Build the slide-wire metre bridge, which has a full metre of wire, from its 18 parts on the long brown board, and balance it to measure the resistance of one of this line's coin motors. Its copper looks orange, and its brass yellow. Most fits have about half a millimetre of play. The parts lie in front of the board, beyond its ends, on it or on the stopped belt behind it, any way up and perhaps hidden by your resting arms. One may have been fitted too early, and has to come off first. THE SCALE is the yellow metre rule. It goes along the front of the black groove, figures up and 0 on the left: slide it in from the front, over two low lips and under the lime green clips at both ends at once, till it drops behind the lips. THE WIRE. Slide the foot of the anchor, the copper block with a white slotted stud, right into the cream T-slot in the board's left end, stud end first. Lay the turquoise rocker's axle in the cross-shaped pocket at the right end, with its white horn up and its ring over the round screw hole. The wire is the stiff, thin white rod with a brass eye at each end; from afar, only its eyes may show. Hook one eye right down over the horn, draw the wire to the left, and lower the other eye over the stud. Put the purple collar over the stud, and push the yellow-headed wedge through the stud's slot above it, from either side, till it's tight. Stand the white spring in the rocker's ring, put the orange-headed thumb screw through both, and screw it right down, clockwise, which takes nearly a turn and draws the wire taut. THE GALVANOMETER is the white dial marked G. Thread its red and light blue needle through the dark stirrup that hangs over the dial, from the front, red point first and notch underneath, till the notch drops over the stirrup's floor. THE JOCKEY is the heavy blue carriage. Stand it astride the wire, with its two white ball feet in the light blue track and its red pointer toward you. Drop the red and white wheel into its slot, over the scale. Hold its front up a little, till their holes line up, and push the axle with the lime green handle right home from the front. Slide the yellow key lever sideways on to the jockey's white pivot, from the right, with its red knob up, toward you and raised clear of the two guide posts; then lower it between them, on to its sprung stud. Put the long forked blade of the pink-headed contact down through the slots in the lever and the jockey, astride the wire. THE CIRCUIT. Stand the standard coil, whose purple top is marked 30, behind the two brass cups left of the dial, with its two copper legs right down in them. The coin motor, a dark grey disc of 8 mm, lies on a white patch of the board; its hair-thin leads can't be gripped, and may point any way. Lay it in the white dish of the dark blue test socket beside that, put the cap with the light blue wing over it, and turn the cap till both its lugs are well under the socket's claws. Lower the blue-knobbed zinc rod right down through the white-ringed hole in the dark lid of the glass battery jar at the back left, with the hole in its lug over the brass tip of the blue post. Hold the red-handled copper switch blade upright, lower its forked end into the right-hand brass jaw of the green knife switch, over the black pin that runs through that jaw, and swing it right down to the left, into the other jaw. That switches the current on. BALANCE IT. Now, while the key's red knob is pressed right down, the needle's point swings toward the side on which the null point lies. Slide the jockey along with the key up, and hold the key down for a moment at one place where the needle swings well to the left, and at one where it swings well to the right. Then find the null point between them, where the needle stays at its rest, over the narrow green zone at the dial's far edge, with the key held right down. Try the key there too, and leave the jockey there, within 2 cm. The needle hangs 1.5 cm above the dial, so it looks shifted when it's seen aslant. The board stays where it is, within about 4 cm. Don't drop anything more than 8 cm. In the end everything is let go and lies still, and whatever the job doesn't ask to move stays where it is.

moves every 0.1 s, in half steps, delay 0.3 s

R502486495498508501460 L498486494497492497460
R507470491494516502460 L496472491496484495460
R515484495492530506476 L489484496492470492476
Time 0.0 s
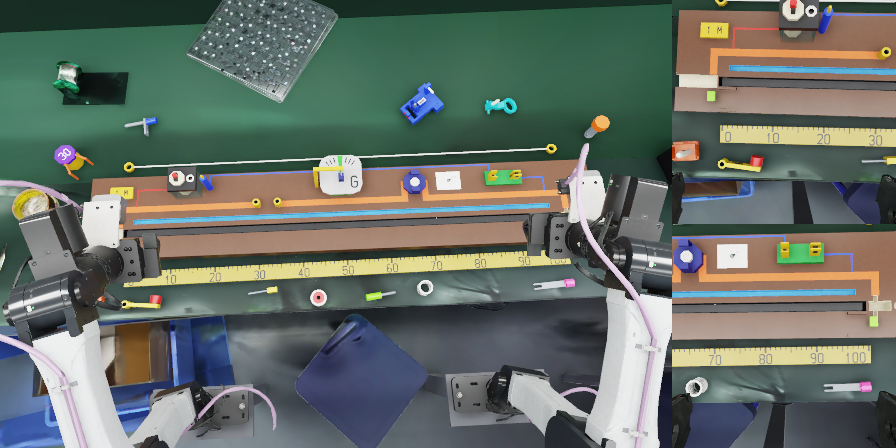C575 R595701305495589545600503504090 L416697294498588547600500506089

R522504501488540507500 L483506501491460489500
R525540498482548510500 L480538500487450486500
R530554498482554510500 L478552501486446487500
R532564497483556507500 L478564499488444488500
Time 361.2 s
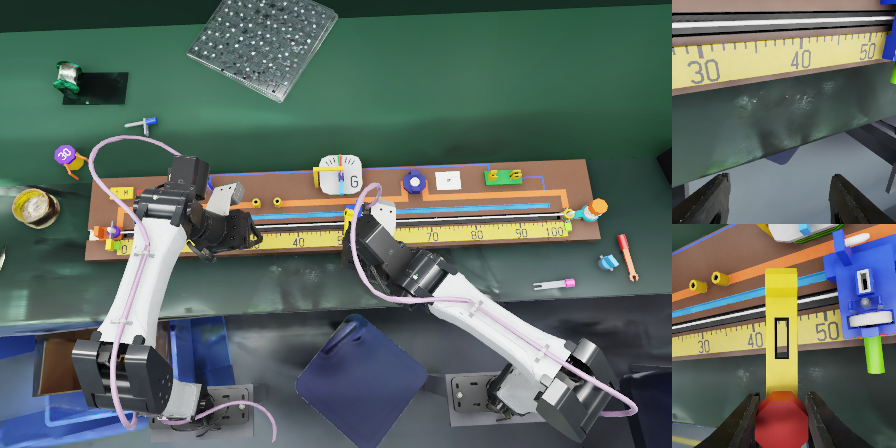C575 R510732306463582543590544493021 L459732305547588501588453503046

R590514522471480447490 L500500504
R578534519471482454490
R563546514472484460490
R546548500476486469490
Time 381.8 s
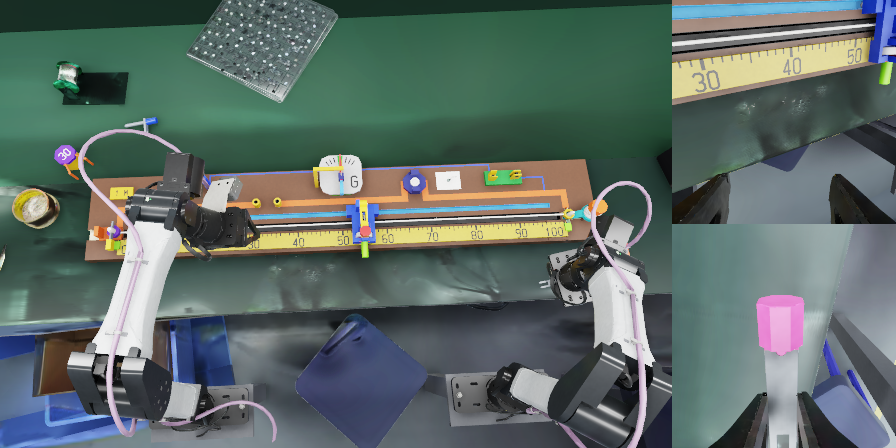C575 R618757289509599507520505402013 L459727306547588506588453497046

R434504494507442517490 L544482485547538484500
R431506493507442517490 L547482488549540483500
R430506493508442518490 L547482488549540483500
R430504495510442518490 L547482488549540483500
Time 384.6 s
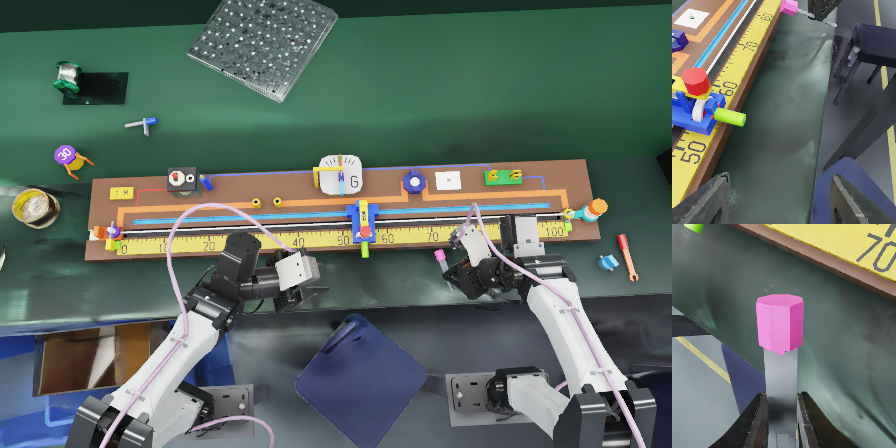C575 R558748292446583511575542551013 L496733288586548516524489403046

R422482505526448530490
R422482505526448530490
R421482504526448530490
R422480501524448531490
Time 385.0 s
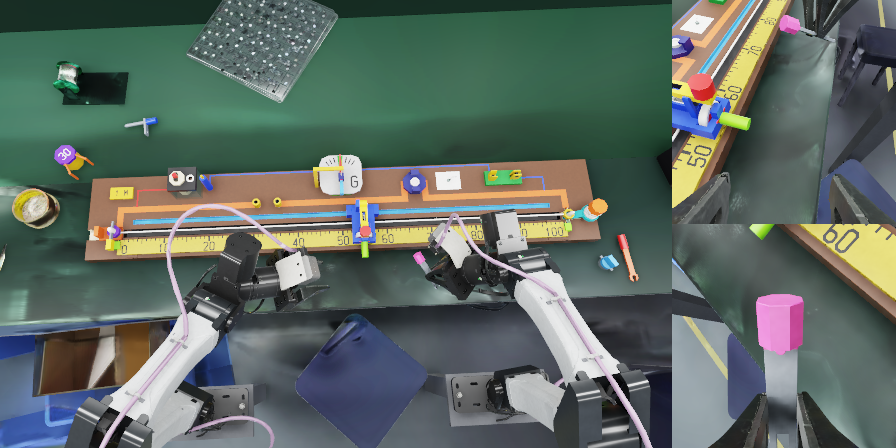C575 R548747292438579505557541571013 L496732288586547517524491403046

R422480501525448533490
R421480499525448533490
R422482497525450533490
R421482495524450535490
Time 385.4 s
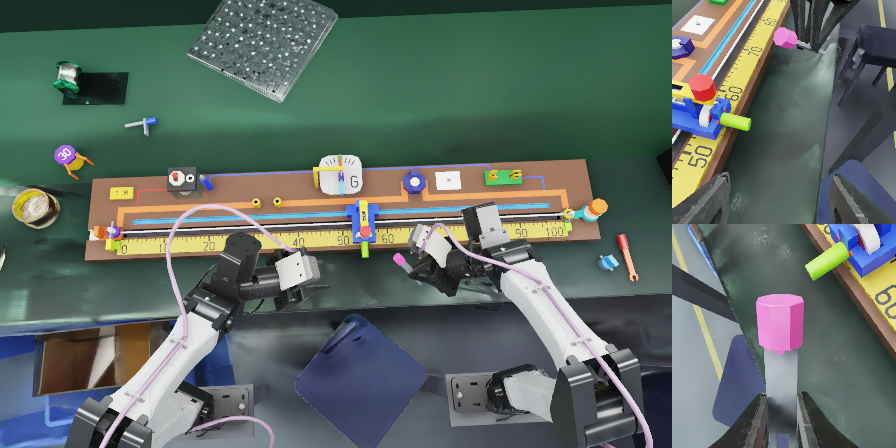C575 R539746293432573498535535587013 L496732288586547518524491403046

R421480495524450535490
R420482495522450536490
R421486493522452536490
R426492490520456535490
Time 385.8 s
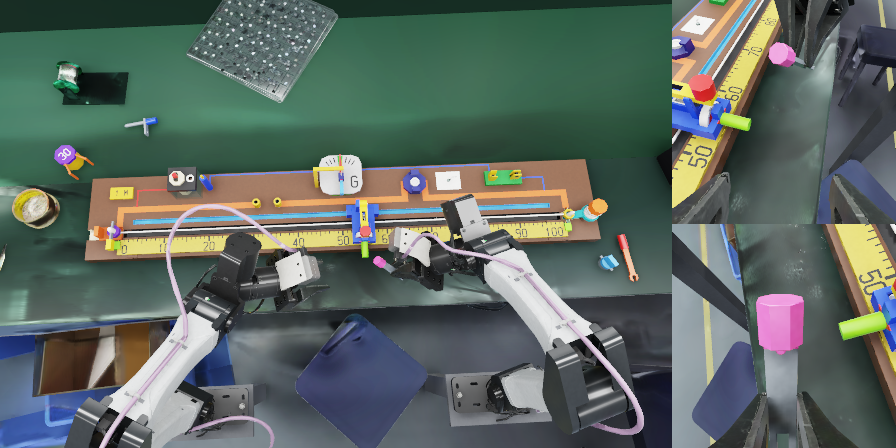C575 R529744293426567490511527596013 L496732288586547518524491403046

R438496488513464531490
R450502489508474525490
R458506490505482522490
R465508489502486519490
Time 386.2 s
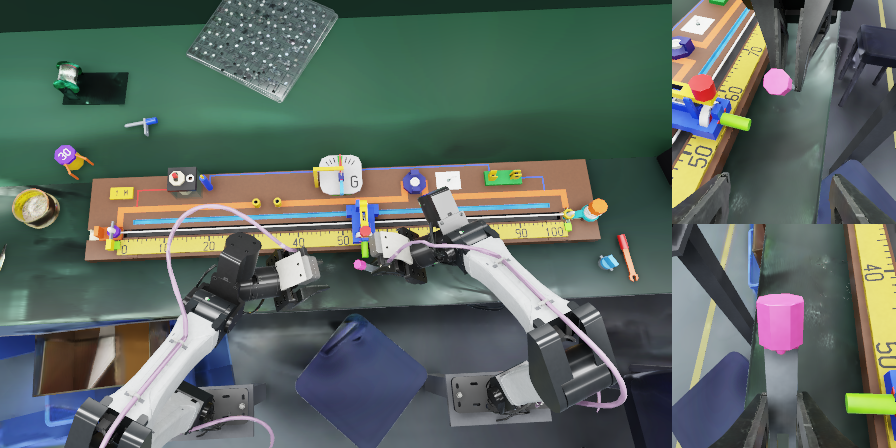C575 R519743293423561481488516598013 L496732288586547518524491403046

R468510487498488516490
R471514484495490513490
R473516483495490513490
R475518482492490512490
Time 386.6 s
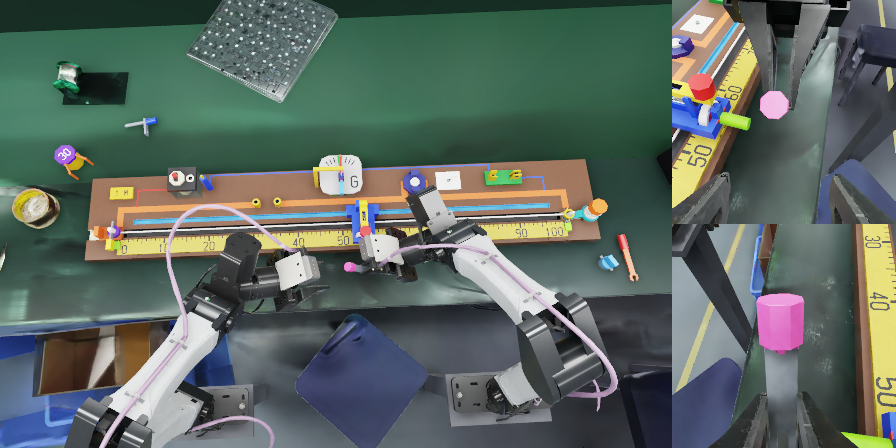C575 R514744294421558479481509598013 L496732288586547517524491403046

R479518481491492510490
R484516479490494511490
R487510480490494511490
R491510480489494509490
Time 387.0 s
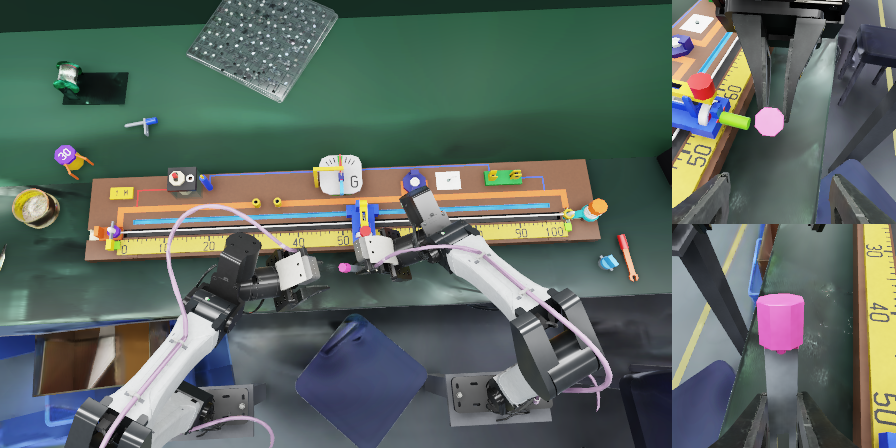C575 R512745294421557479478506597013 L496732288586547517524491403046

R491508480489494509490
R493508479488494507490
R493508479488494507490
R493508479488494507490
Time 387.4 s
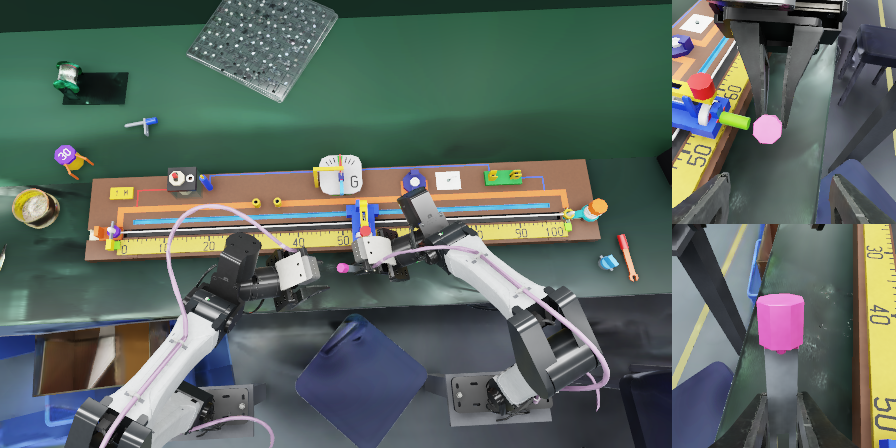C575 R511746294420556479478506597013 L496732288586547517524491403046

R495506485492496506490
R496500491495498504490
R498498496
hold
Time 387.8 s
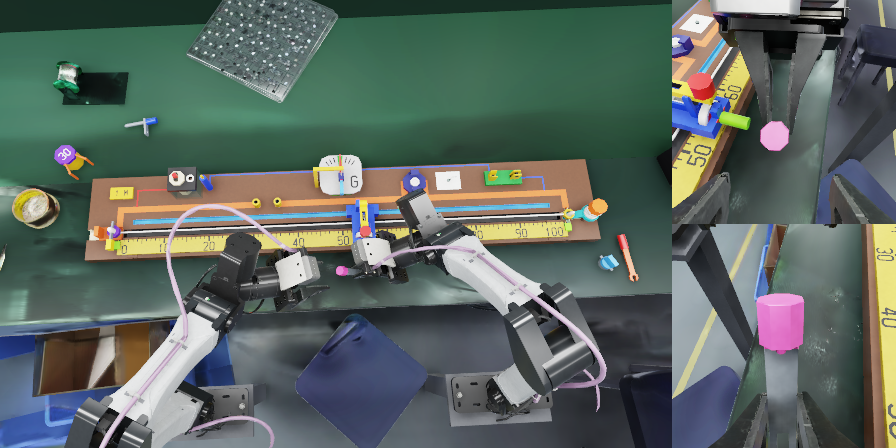C575 R510747292419554476476508597013 L496732288586547517524491403046

hold
hold
hold
L507504501501500497500
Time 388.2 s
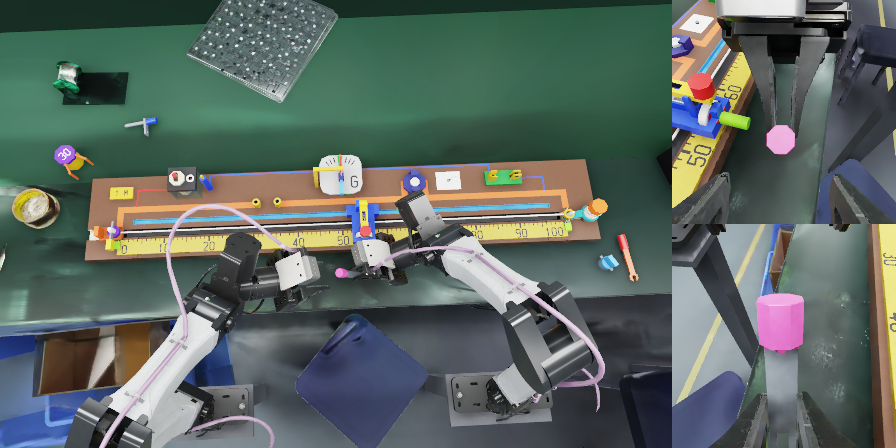C575 R510747291419552474475510596013 L496732288586547517524491403046

L514510503
L523514508
L528516514
L520516515
L519514518
L519512518
